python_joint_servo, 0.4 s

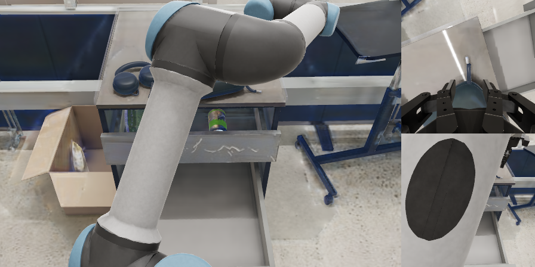R joints -208 -42 58 -105 -84 83, 769 -232 106, 4 10 -99, -93 36 0, 42. Camera -283 -12 829, 72 -3 -69, -4 -100 0
arm.servo_j([-3.636, -0.740, 1.016, -1.831, -1.467, 1.442])
arm.gripper.move(0.042)

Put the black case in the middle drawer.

arm.servo_j([-3.629, -0.699, 1.074, -1.931, -1.467, 1.413])
arm.gripper.move(0.041)
